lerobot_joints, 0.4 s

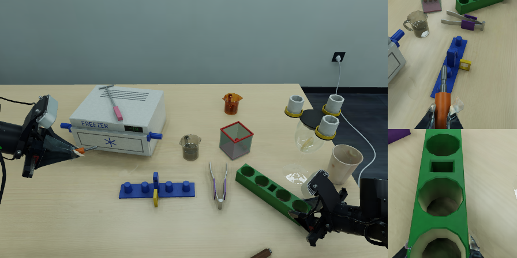R joints -6 89 28 16 -39 -35, 339 -228 27, 59 57 -57, 70 -71 0, 42. L joints 19 105 95 -81 57 95, 371 284 196, 25 -80 -55, -95 -30 0, 13. Camera -34 30 605, 76 0 -65, -1 -100 0
{"right_j1.pos": -6.2, "right_j2.pos": 89.4, "right_j3.pos": 28.1, "right_j4.pos": 16.4, "right_j5.pos": -39.1, "right_j6.pos": -34.5, "right_grip.pos": 48, "left_j1.pos": 19.4, "left_j2.pos": 105.5, "left_j3.pos": 94.7, "left_j4.pos": -81.4, "left_j5.pos": 56.7, "left_j6.pos": 95.4, "left_grip.pos": 14}

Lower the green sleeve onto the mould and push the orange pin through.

{"right_j1.pos": -6.2, "right_j2.pos": 85.1, "right_j3.pos": 29.7, "right_j4.pos": 9.9, "right_j5.pos": -39.1, "right_j6.pos": -34.7, "right_grip.pos": 0, "left_j1.pos": 6.9, "left_j2.pos": 100.1, "left_j3.pos": 95.7, "left_j4.pos": -77.9, "left_j5.pos": 38.9, "left_j6.pos": 71.7, "left_grip.pos": 0}
